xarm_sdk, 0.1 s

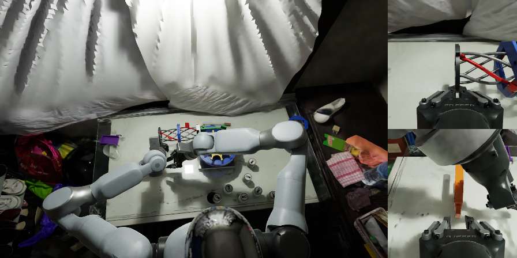R 408 162 98, 0 64 -77, 100 2 2, 28. L 522 185 117, 63 0 -77, 2 -100 2, 7. Camera 14 46 1230, 46 -3 -89, -8 -100 0
right.set_servo_cartesian([407.8, 162.0, 98.3, 178.4, -39.5, 92.1])
right.set_gripper_position(238)
left.set_servo_cartesian([521.7, 185.5, 117.2, 178.8, -39.2, 1.8])
left.set_gripper_position(59)

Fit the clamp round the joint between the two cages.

right.set_servo_cartesian([409.1, 166.4, 92.6, 179.6, -39.8, 90.7])
right.set_gripper_position(231)
left.set_servo_cartesian([521.1, 183.3, 118.2, 178.4, -39.1, 1.8])
left.set_gripper_position(0)
